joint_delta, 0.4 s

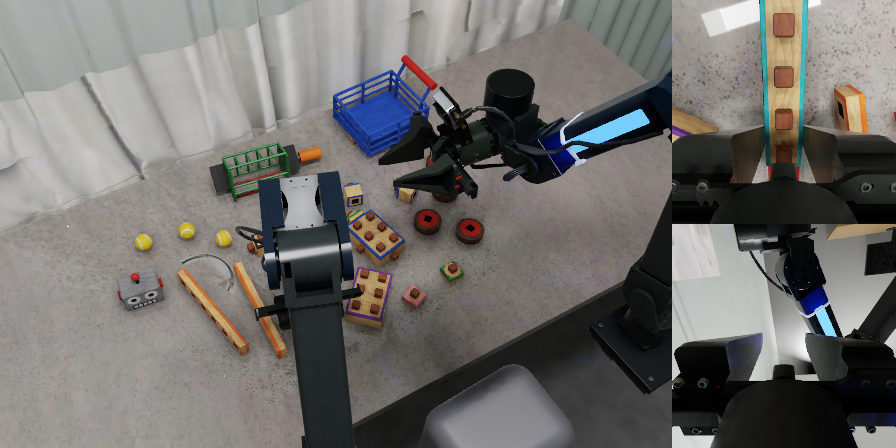R joints 13 95 39 51 -69 0, 315 -17 333, 13 99 -2, -99 13 11, 45. L joints -22 125 61 -22 -2 -6, 311 130 29, 3 1 -100, 28 96 2, 31. Camera -169 354 1037, 51 -29 -81, -51 -86 -1

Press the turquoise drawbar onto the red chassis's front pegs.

R500500500500500500499 L509521505484517508469
